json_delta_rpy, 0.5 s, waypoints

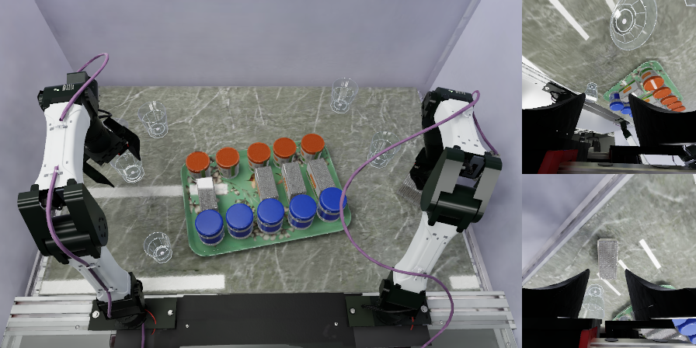R 317 -446 110, -31 -38 -87, -79 62 1, 72. L 304 338 183, 9 1 -100, 79 -61 7, 86. Camera -180 23 962, 51 -2 -86, -2 -100 2

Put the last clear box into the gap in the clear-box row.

{"right": {"position": {"x": -3.4, "y": 0.4, "z": -57.9}, "rotation": {"roll": -0.3, "pitch": 0.3, "yaw": 0.1}}, "left": {"rotation": {"roll": 0.0, "pitch": 0.1, "yaw": 0.0}, "grip": 1.00}}
